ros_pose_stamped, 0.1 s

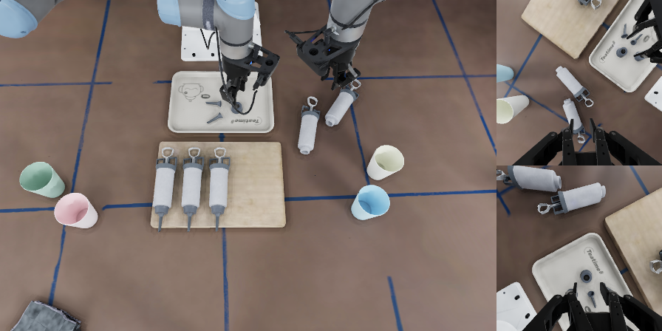R 311 41 73, 1 0 -100, 86 -51 0, 52. L 337 281 155, -5 11 -99, -84 -55 -2, 36. Camera 861 11 809, -41 6 -91, 6 100 4
right_pose: {position: {x: 0.3105, y: 0.0413, z: 0.0726}, orientation: {x: 0.870, y: 0.493, z: 0.003, w: 0.001}}
right_gripper: {position: 0.0519}
left_pose: {position: {x: 0.3367, y: 0.2810, z: 0.1549}, orientation: {x: -0.878, y: 0.475, z: 0.047, w: 0.036}}
left_gripper: {position: 0.0362}

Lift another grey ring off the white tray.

right_pose: {position: {x: 0.3101, y: 0.0420, z: 0.0439}, orientation: {x: 0.870, y: 0.493, z: 0.003, w: 0.001}}
right_gripper: {position: 0.0514}
left_pose: {position: {x: 0.3367, y: 0.2810, z: 0.1548}, orientation: {x: -0.878, y: 0.475, z: 0.047, w: 0.036}}
left_gripper: {position: 0.0357}
